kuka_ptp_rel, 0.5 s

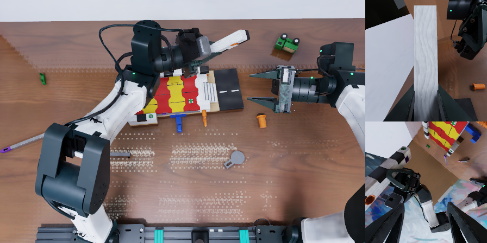R joints -5 97 72 -45 -76 70, 352 -125 239, 19 96 -23, -77 0 -64, 55. L joints -19 111 76 24 54 29, 448 -39 261, 30 -95 -12, -90 -24 -36, 22. Camera 54 30 794, 35 2 -93, 0 -100 -2

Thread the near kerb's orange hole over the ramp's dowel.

R: PTP_REL {A1 -0.16, A2 -0.05, A3 -0.36, A4 -0.06, A5 0.00, A6 0.02}
R: GRIP(55.5)
L: PTP_REL {A1 -0.24, A2 4.65, A3 -7.88, A4 24.08, A5 9.45, A6 1.59}
L: GRIP(0.0)
